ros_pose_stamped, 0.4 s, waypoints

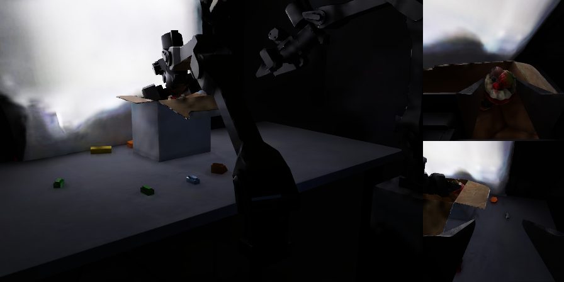R 464 -235 228, 77 13 -62, 16 -99 0, 86. L 636 -21 157, 73 -46 -51, -35 -88 31, 49. Camera -427 708 330, 75 -62 -23, -63 -77 0
right_pose: {position: {x: 0.4638, y: -0.2351, z: 0.2285}, orientation: {x: -0.898, y: -0.073, z: -0.433, w: 0.035}}
right_gripper: {position: 0.0860}
left_pose: {position: {x: 0.6360, y: -0.0209, z: 0.1565}, orientation: {x: 0.864, y: -0.085, z: 0.443, w: 0.225}}
left_gripper: {position: 0.0494}

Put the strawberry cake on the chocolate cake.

right_pose: {position: {x: 0.4638, y: -0.2352, z: 0.2283}, orientation: {x: -0.898, y: -0.073, z: -0.432, w: 0.035}}
right_gripper: {position: 0.0856}
left_pose: {position: {x: 0.6365, y: -0.0219, z: 0.1516}, orientation: {x: 0.863, y: -0.094, z: 0.441, w: 0.229}}
left_gripper: {position: 0.0434}
